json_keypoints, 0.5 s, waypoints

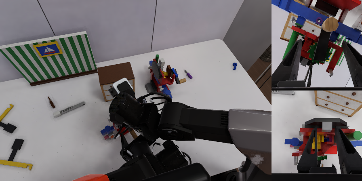R 318 0 155, 71 24 -66, 31 -95 0, 26. L 252 -9 90, 88 10 -46, -31 86 -41, 61. Camera 58 25 663, 51 -13 -85, -26 -97 0
{"right": {"points": [232.3, -28.3, 234.0, 311.0, 22.0, 155.1, 325.3, -21.7, 155.0]}, "left": {"points": [146.4, -20.8, 144.8, 239.7, 26.0, 73.0, 265.0, -43.4, 106.3]}}

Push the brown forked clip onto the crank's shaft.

{"right": {"points": [208.6, -34.3, 253.4, 288.3, 16.3, 175.7, 302.4, -27.9, 175.3]}, "left": {"points": [111.2, 30.1, 181.0, 202.5, 59.6, 103.9, 217.3, 9.6, 122.0]}}
